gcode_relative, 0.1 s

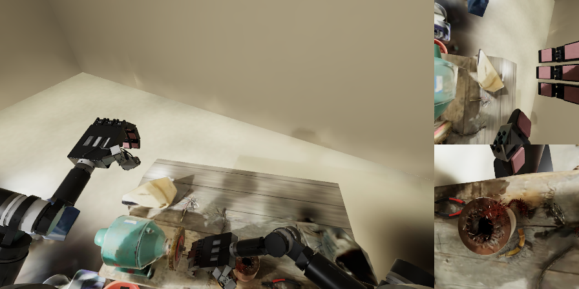R 306 -31 83, -72 30 -63, 69 20 -69, 117, tips -37 84 168, 69 209 226, 70 232 197, 68 255 167. L 603 297 440, 43 -84 -33, -82 -51 25, 65, tips -26 -97 159, -18 -165 176, -26 -185 150, -24 -204 122. Base. Camera 109 1 985, 71 0 -71, 0 -100 0

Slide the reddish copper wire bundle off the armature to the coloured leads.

T1 G91 G1 X5.5 Y-0.6 Z0.5
T2 G91 G1 X0.0 Y0.0 Z0.0 A0.0 B0.0 C0.0 S64.1
